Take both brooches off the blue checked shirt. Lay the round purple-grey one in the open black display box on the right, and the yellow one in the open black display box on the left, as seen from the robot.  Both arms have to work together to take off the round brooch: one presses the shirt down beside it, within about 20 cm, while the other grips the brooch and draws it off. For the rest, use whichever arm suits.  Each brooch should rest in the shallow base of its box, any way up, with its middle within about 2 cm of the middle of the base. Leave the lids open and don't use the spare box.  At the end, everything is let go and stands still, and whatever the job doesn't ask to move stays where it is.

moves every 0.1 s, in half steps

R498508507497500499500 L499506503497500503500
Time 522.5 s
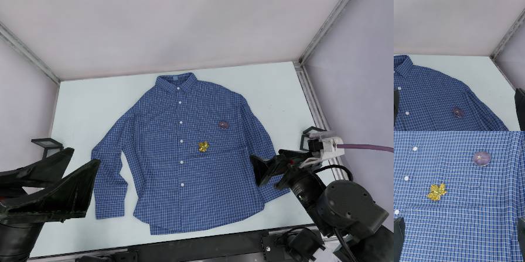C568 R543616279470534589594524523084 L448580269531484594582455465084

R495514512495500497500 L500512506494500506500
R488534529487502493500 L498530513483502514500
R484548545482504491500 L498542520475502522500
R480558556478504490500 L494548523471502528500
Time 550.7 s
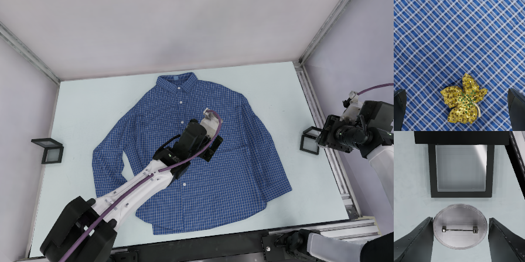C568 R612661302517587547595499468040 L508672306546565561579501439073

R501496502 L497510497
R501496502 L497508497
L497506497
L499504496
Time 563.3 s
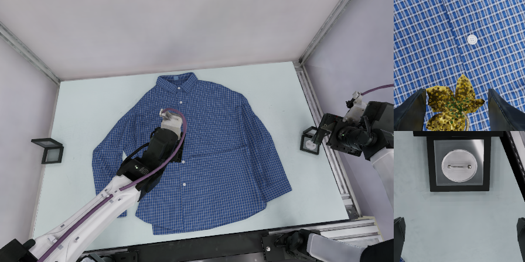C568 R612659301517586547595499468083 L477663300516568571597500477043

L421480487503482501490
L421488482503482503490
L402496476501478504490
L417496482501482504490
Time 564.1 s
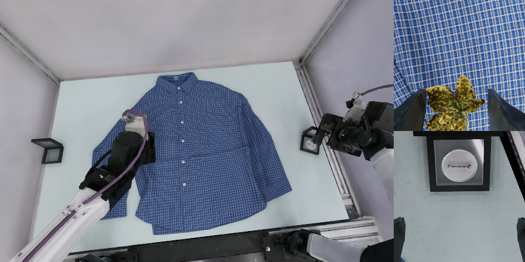C568 R612659301517586547595499468083 L454660298503567574600500496043

L419498483503482503490
L420502479501484504490
L404506475501480504490
L421502481501484504490
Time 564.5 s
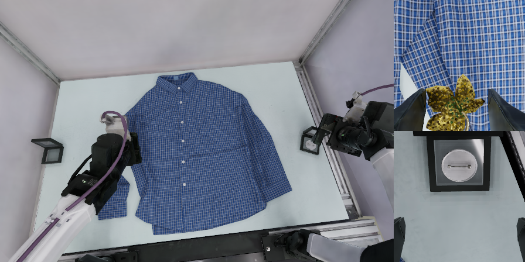C568 R612659301517586547595499468083 L441659296494566575600500508043

L427502481501486504490
L429504480501488504490
L413508475499484504490
L426506479499486504490
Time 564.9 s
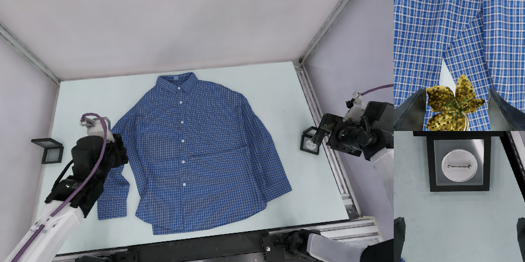C568 R612659301517586547595499468083 L429658295486566574598501518043

L429502480501488502490
L431504479501488502490
L417508475501486502490
L430508478501488502490
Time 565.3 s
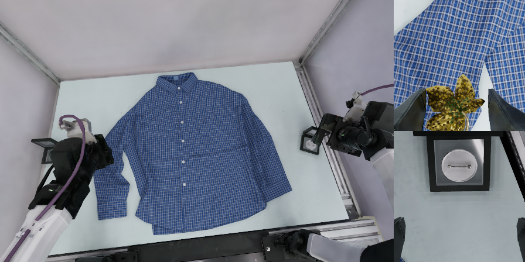C568 R612659301517586547595499468083 L417658293479565573596500528043

L433506481501488504490
L434504483501490504490
L419502483503486503490
L433502485503488503490
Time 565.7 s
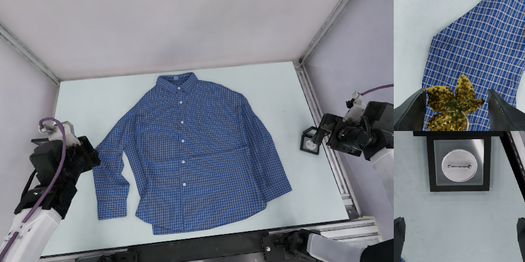C568 R612659301517586547595499468083 L405658290472566570593501537043

L435500487503488503490
L436500488505490503490
L419498489505486503490
L431498492505488503490
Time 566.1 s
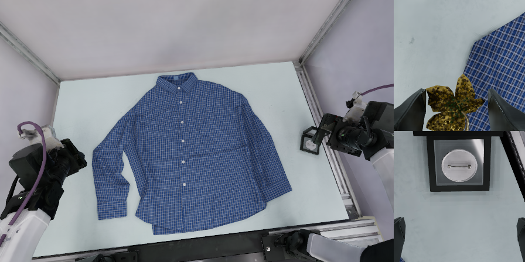C568 R612659301517586547595499468083 L394658287465566567589501546043

L432498496503490503490
L431496500505492503490
L417492503508488504490
L406486502508486506490
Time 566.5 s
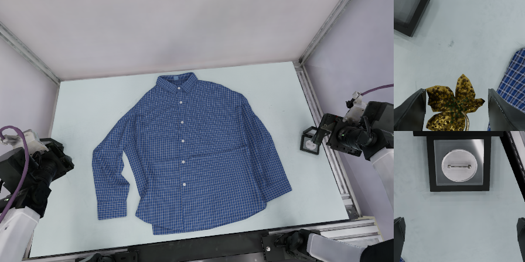C568 R612659301517586547595499468083 L382660284460567562584501554043

L418484504508488506490
L432484510508494506490
L447484512508496506490
L457486511508500506490
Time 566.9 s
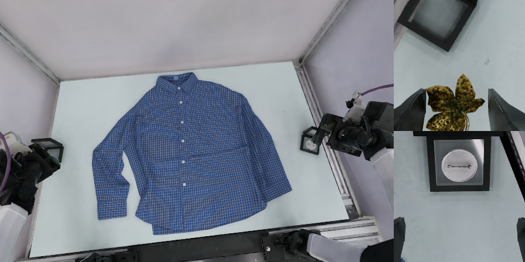C568 R612659301517586547595499468083 L372660283455566560580500559043

L464488511506500506490
L466486511506502506490
L468486512506502506490
L470486511506502506490
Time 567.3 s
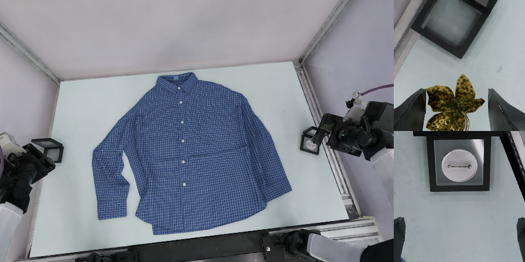C568 R612659301517586547595499468083 L368660283454566559579501561043

L476488511506502505490
L476488511506502505490
L476488511506502505490
L478488509506502506490
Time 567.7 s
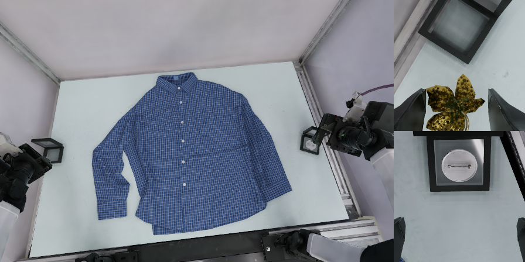C568 R612659301517586547595499468083 L366660283454566559579500562043

L482488510506502506490
L487488512506502506490
L491488511506504505490
L491490511506504505490
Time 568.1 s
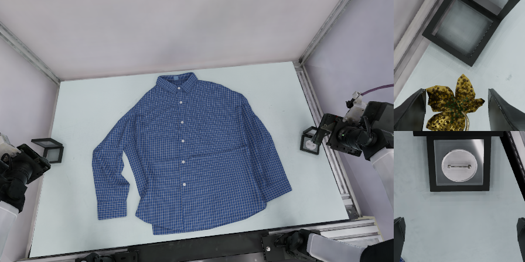C568 R612659301517586547595499468083 L365660283453566559579500562043

L491490511506504505490
L491490511506502505490
L494492508
L497494505
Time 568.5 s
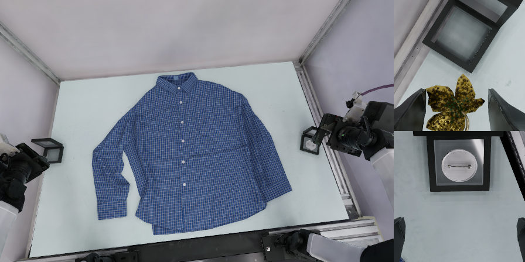C568 R612659301517586547595499468083 L364659284453564561579500561043

L499496503
hold
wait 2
L498510507497504499490
L493520513497508499490
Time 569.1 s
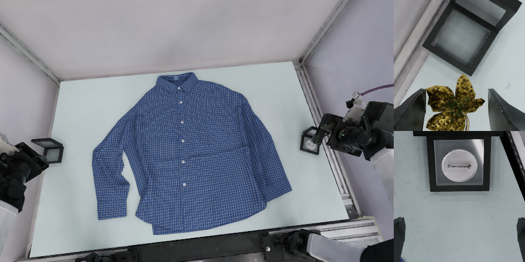C568 R612659301517586547595499468083 L364659285453563562580500560043

L485540528497518499490
L480556538497524499490
L479564546497530499490
L479560553498534501490
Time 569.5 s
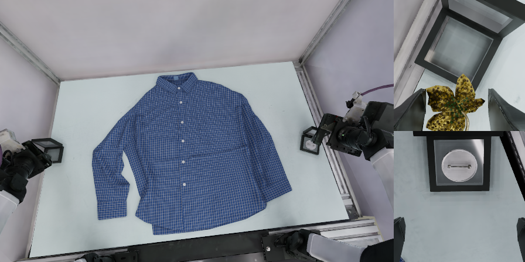C568 R612659301517586547595499468083 L360669289461566564585500552043

L479552555501534502490
L479548555503534501490
L488540541503528501490
L494534529503520501490
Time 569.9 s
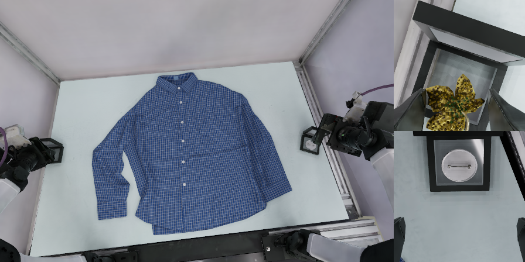C568 R612659301517586547595499468083 L357677296470567568591500540043

L503526516502514499490
L504520511503508501490
L500518508
L502516506
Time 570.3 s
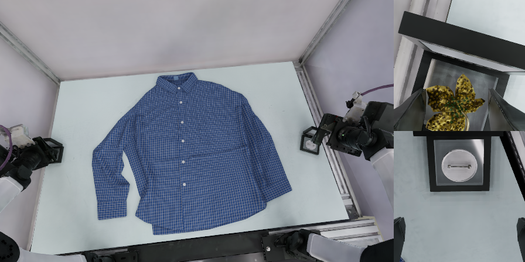C568 R612659301517586547595499468083 L356680298472566570593501537043

L504514501
L506512500
L508510498
L510512497
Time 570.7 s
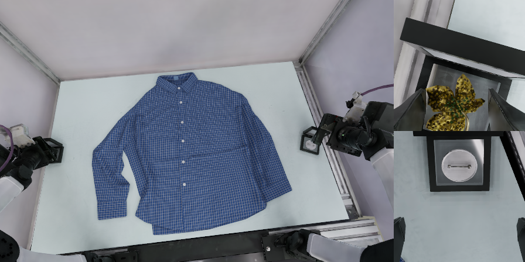C568 R612659301517586547595499468083 L355680299471565570593501537043

L509512495
L511512495
L511512495499502496514
L509512495497502497506
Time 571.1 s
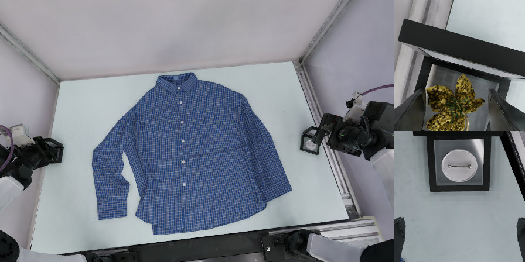C568 R612659301517586547595499468083 L356680299472565571593501536048

L508512493497502497505
L506512494
L506510494
L506508494
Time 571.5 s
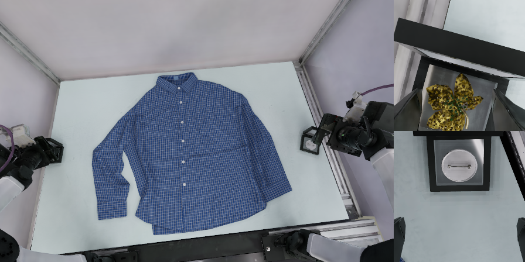C568 R612659301517586547595499468083 L356681299473565571593501536049

L505506494
L505498494
L505488494
L509468487
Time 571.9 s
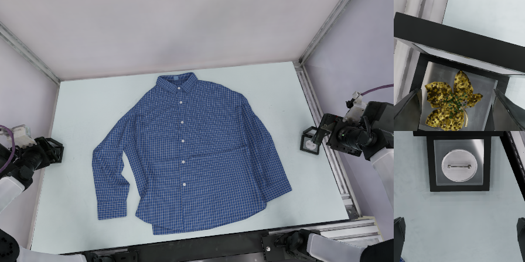C568 R612659301517586547595499468083 L357681299473566570593500536049

L513446481
L523418468
L530392455
L535384450503498503517
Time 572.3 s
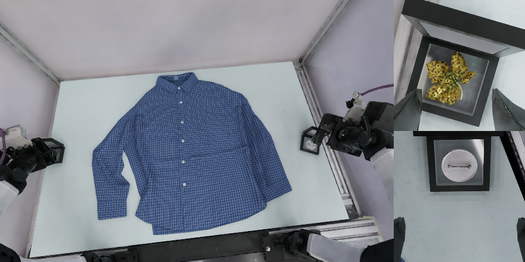C568 R612659301517586547595499468083 L360672294473566570594500535051

L535388450503498501517
L529418458499498498522
L522446464496498495510
L515472474494498495508
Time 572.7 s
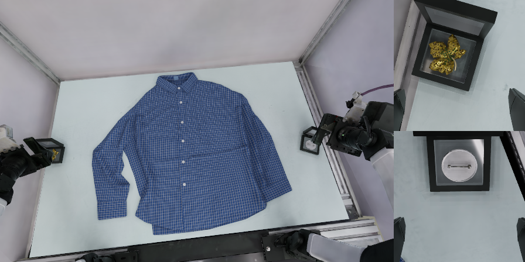C568 R612659301517586547595499468083 L363661289473566571593500536074

L508482485
L502478493
L497472499
L496468501506500505500
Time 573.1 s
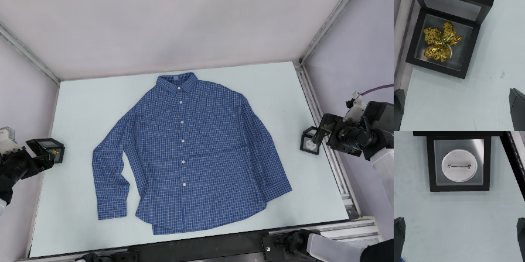C568 R612659301517586547595499468083 L365662288475568568593499536075

L494468502506500505500
L495468504506500505500
L495474504506500505500
L495482504
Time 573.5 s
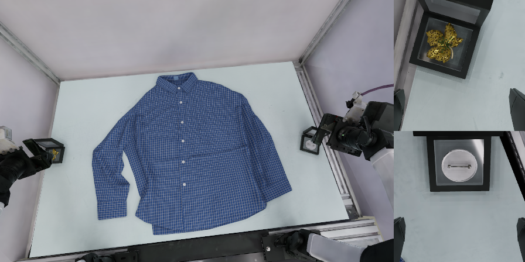C568 R612659301517586547595499468083 L365659288473567570593500536075

L495492504
L497498503
L497500503
hold
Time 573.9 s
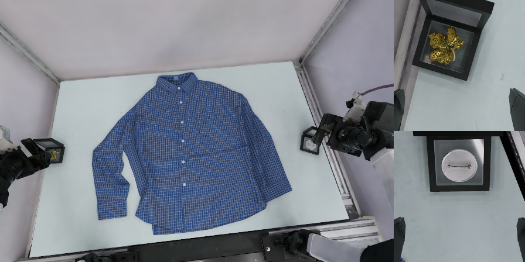C568 R612659301517586547595499468083 L364658288473566570593500536075

hold
hold
hold
hold
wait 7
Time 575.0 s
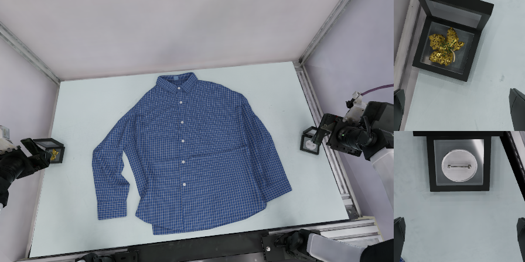C568 R612659301517586547595499468083 L364658288473566570593500536075

done
